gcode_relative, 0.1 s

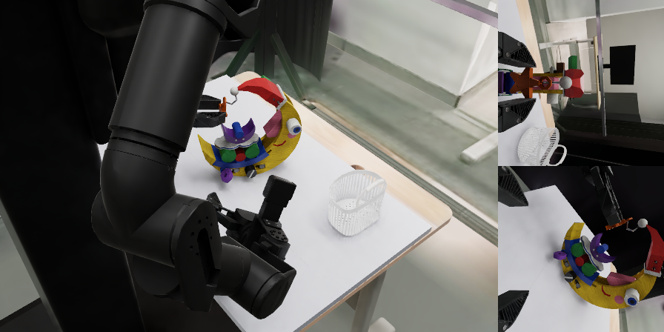R 122 -114 100, 35 86 -37, 74 -50 -46, 108. L 205 65 197, 91 -38 -18, -38 -92 1, 46. Camera -320 -720 898, 45 58 -68, 79 -61 0

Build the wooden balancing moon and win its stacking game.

T1 G91 G1 X0.0 Y0.0 Z0.0 A0.0 B0.0 C0.0 S107.8
T2 G91 G1 X0.9 Y-0.1 Z0.0 A0.0 B0.0 C0.0 S0.4
